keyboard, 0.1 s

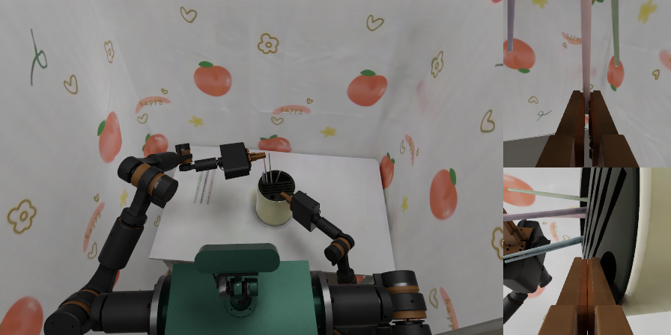R 106 1001 568, -67 16 72, 11 99 -12, 0. L 24 897 678, 98 1 19, -19 13 97, 2. Camera 1207, -1 82 57, 100 2 0

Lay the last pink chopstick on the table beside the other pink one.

L> a1 r6 w1 x2
